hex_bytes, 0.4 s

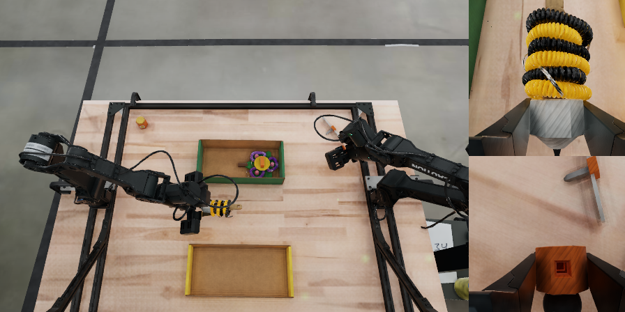R 356 987 458, -20 88 43, 91 1 41, 36. L -95 976 260, 62 79 -1, -2 0 -100, 36. Camera 1047, -1 91 41, 100 1 0

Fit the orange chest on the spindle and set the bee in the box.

8D56BE79D8857D26C9FFF800800800800800800FFF
